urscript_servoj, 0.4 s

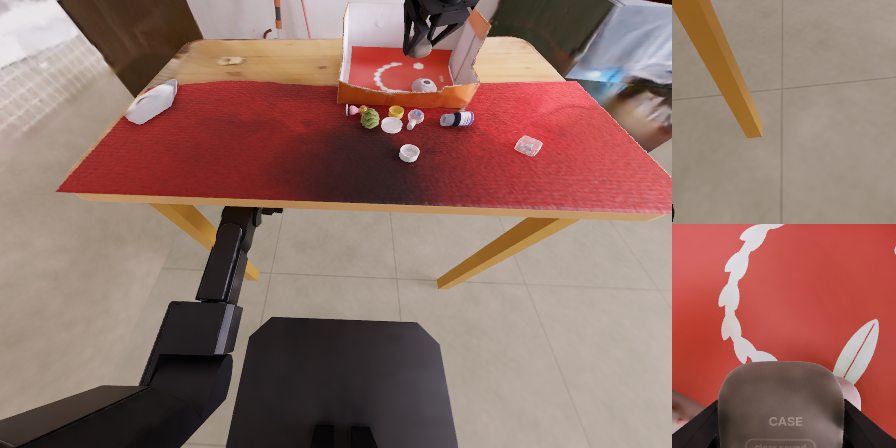R joints -100 22 101 -64 -101 -15 66, 752 -124 97, 34 14 -93, 42 -91 2, 49. L joints 7 -8 -1 87 0 -1 -33, 618 257 -210, 87 6 -50, -2 -99 -15, 99. Torso joints 200. Base. Camera 219 23 286, 50 2 -86, 4 -100 0
servoj([-1.7409, 0.3921, 1.7694, -1.1127, -1.7630, -0.2667, 1.1479]) # right
rq_move(129) # right
servoj([0.1159, -0.1411, -0.0168, 1.5141, -0.0050, -0.0164, -0.5813]) # left
rq_move(2) # left
set_torso([0.200])
set_base([0.000, 0.000, 0.0000])

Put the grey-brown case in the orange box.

servoj([-1.6625, 0.2804, 1.7165, -0.8518, -1.7206, -0.2975, 1.1348]) # right
rq_move(158) # right
set_base([0.000, 0.000, -0.0005])
